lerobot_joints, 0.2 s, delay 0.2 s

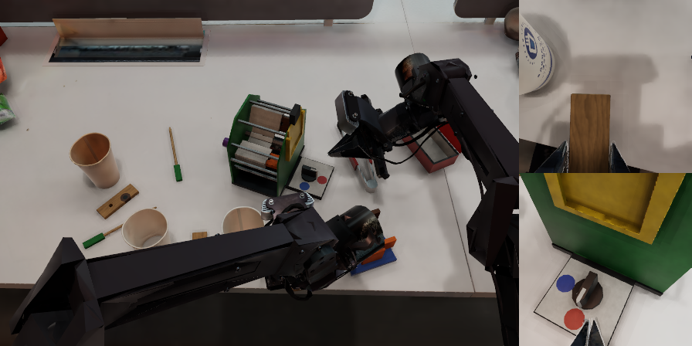R joints 8 149 140 -74 -52 -82, 497 -91 70, -5 79 -61, 100 6 0, 0. L joints -56 117 91 -55 -26 -67, 286 -10 57, 40 11 -91, 22 -98 -2, 25. Camera 8 8 711, 57 5 -82, 4 -100 -4
{"right_j1.pos": 8.0, "right_j2.pos": 148.5, "right_j3.pos": 140.0, "right_j4.pos": -73.7, "right_j5.pos": -52.1, "right_j6.pos": -82.1, "right_grip.pos": 0, "left_j1.pos": -56.5, "left_j2.pos": 116.7, "left_j3.pos": 90.6, "left_j4.pos": -55.3, "left_j5.pos": -25.5, "left_j6.pos": -67.5, "left_grip.pos": 28}

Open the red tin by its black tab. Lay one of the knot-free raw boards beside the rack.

{"right_j1.pos": 8.0, "right_j2.pos": 148.5, "right_j3.pos": 140.0, "right_j4.pos": -73.7, "right_j5.pos": -52.1, "right_j6.pos": -82.1, "right_grip.pos": 0, "left_j1.pos": -55.4, "left_j2.pos": 120.3, "left_j3.pos": 93.4, "left_j4.pos": -52.1, "left_j5.pos": -25.1, "left_j6.pos": -66.1, "left_grip.pos": 0}
